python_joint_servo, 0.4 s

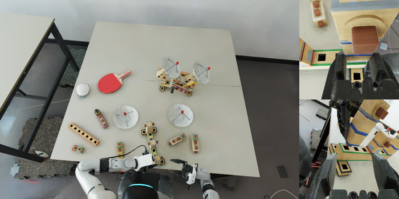R joints -9 -56 45 30 49 -75 63, 191 -129 88, 20 98 -5, 86 -15 48, 50. L joints -58 55 -83 -30 -64 16 6, 208 -46 80, 23 -83 -51, -96 -27 1, 31. Camera 65 -12 1050, 47 2 -88, 6 -100 1
right.servo_j([-0.164, -0.975, 0.782, 0.521, 0.846, -1.310, 1.092])
right.gripper.move(0.050)
left.servo_j([-1.017, 0.964, -1.444, -0.532, -1.125, 0.282, 0.102])
left.gripper.move(0.031)

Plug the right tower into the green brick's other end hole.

right.gripper.move(0.051)
left.servo_j([-1.008, 0.959, -1.449, -0.517, -1.112, 0.272, 0.094])
left.gripper.move(0.000)
